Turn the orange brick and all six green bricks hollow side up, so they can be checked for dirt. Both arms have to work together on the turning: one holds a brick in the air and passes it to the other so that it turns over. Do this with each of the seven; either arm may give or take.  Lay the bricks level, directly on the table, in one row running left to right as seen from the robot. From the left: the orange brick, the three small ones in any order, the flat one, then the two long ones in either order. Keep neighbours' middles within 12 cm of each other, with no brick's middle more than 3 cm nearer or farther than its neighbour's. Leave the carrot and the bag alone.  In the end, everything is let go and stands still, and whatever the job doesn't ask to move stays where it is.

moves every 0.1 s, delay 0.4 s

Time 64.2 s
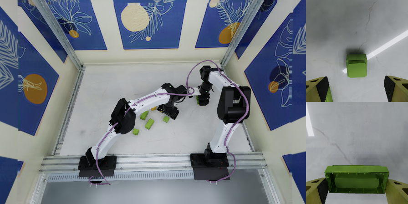C559 R574698369501600498499502600063 L519697343502600501583499445063

R500508498499501500490 L491509491497498505500
R500516495497501500490 L490516488497497507500
R500523495497502500490 L486526486497497509500
R499526493497502500490 L484531485498497510500
R499522493498502500490 L486527488498497509500
R499520494 L490523492499497507500
R500519495 L493520496501498505500
R500517494 L491519496500498505500
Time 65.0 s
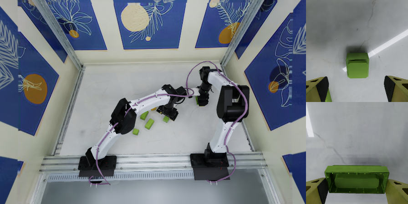C559 R574703370501600497500503600063 L517702340498600498584500446063

R500515493 L490517496500498506500
R500513493 L492514496500498505500
R500509494 L493510497500499504500
R500506494 L494507497500499504500
R500503495499501500490 L496504498500500503500
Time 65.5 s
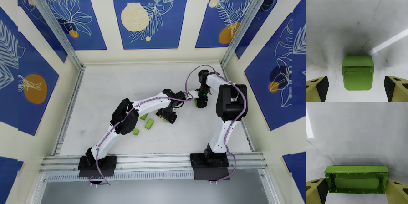C559 R574707370501600498500502600063 L516707339497600497584501446063

R500501496500500500490 L497502498499500502500
R500500497 L499500499499500501500
R500500497
R500500497
R500500497 L497501499
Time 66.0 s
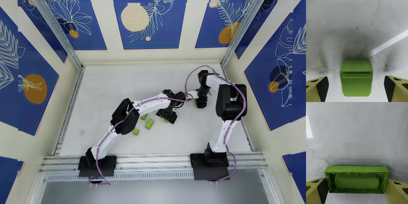C559 R574708370501600498500502600063 L517708340498600498584500446063

R500500497 L497502499
R500500497 L496502498
R500500497 L496502498
R500500497 L496501498
R500500497 L496501498
R500500497 L496501498
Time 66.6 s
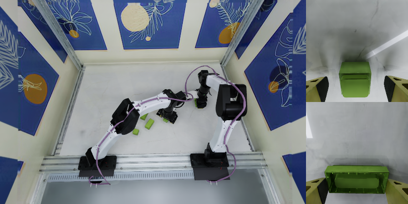C559 R574708370501600498500502600063 L518708340499600499584500446063

R500500497 L495501498
R500499497 L495501498
R500499498 L496501498
L496501498
R500499499 L496500498
L495500498
R500499499 L495500498
R500499499 L495500497
R500499498 L495500497
R500499499 L495500497
L495500497
R500499499500500500529 L495500497499500502460
R500499499500500500529 L495500497499500502460
R500498499501500500519 L495500497499500502480
R500497500 L495500497499500502493
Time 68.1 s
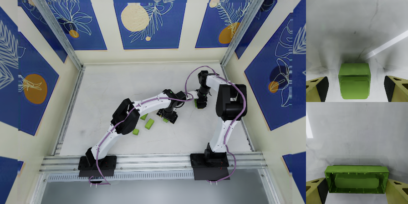C559 R574709370501600498500502600063 L518708340499600499584500446063

R500497501 L495500497499500502493
R500495503 L495500498499500502493
R500495503 L496500498
R500495503 L497500499
R500495503 L498500499
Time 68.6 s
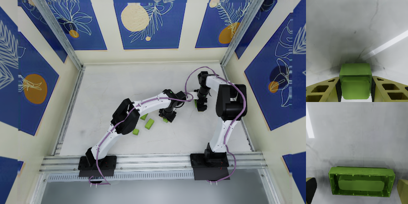C559 R574710369501600497500503600091 L518708340499600498584500446031

R500486505503499504500
R499477507504499508500
R496466505504499515500 L499494500
R492459502502498520500 L499488500
R481456497501497524500 L499472501499499497490
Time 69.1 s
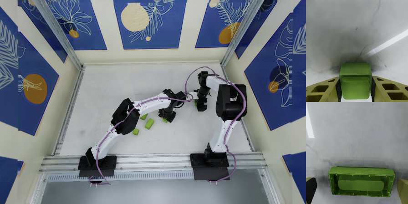C559 R574709369500600497500503600091 L517708340498600498584501446031

R471457492500496527500 L501458503499498492490
R460462486499496527500 L500455504498496485504
R454464485498496527500 L501450504497495479500
R461471487499497522500 L501454507498495479490
R460473487499497521500 L505461511499495477490
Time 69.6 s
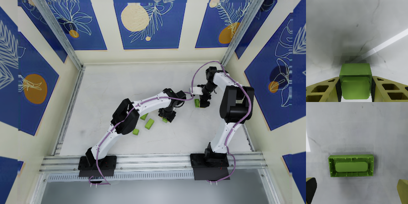C559 R573699371481598504503497600091 L517706339497600497584501446031

R455475486499497522500 L507470511499495476490
R455478484498497521500 L506476508499496478504
R452479482497497522500 L507474512500496476500
R451478483497498522500 L508470515501496473490
R455478486498499521500 L509470515502496474490
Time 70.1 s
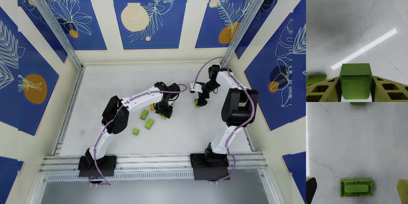C559 R560689369454589506502494600091 L513695339514599490587483454031

R453476489499499521500 L508469515502496473490
R453475492500500523500 L509468515502496472504
R456476493501500521500 L509469514502497474500
R455475493501499522500 L508467516503497473490
R454472493501499523500 L508466516503496472490
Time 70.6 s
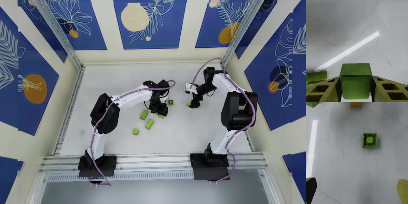C559 R545683363435576502499497600091 L510693341532594485586465462031

R456473494501499522500 L506467514503497474490
R456473493501499525500 L505464515502496471490
R456471494502499528500 L504462517502495469490
R460472494502498530500 L501460516501494467490
R464470497503497531500 L501457518501494466490
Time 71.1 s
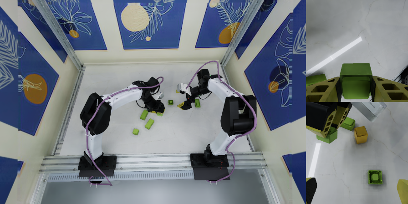C559 R529677358419559501499497600091 L507690344551584484579446470031

R473471499504497532500 L502455517502494465490
R479472499505496532500 L501454516502495464490
R486472499507495530500 L499453515503495464504
R489470499509494527500 L498451515504496465500
R489474498509494523500 L496448514504496465490
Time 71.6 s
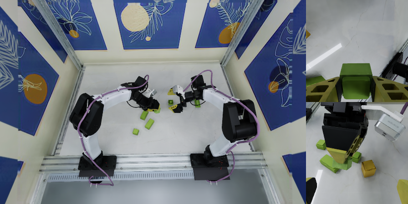C559 R517674354405532501501501600091 L503687347573566485564425483031

R488482495507494519500 L495446513505496465490
R483486495506496514500 L494447510506497465490
R477485497507498511500 L494447507507497466490
R479484500507500508500 L495447505508498468490
R484486506506503506500 L494449504509499470490
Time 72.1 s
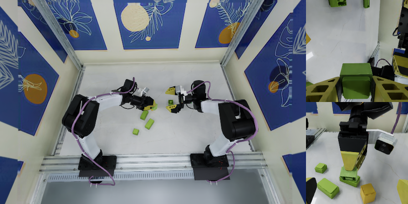C559 R514670354400507502502499600091 L499682351591539491539408498031

R491492509504505504500 L494458502508500475490
R494498510502505502500 L493466499507500480490
R495505511498504500500 L494470497508501485490
R496510512494503499500 L495471496510501489490
R496513512492502498500 L495476497510501493490
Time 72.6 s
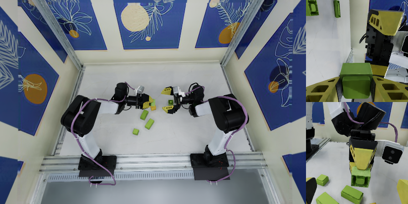C559 R508666352400498498498495600091 L498674354599511498511401504031

R496513513492502498500 L495483496509501495490
R496510512493502498500 L496490498506501497490
R497507511496502499500 L497493500504500498490
R497506510497502499500 L499495502502500499490
R497505510 L499497503500500499490
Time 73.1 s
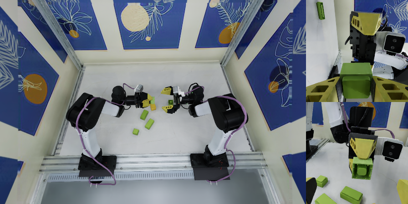C559 R508667352400499498498498600091 L497670354600502499502400503031

R497505511 L499497503
R497504511 L499495503
R497503511 L499492503504500499490
R497503511 L499491503505500498490
R497503511 L499490503505500498490
